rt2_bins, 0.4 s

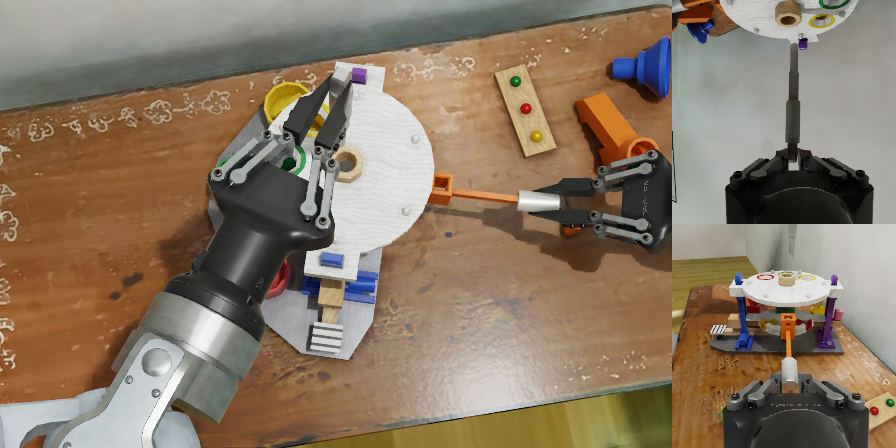R 506 -190 99, 12 85 -51, 99 -14 1, 19. L 535 4 321, 89 -43 -15, 43 90 -1, 12. Camera 308 -7 864, 23 2 -97, 0 -100 -2

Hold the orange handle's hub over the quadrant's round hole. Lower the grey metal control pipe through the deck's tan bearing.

0 128 128 128 128 128 128 255 124 128 122 123 124 139 255
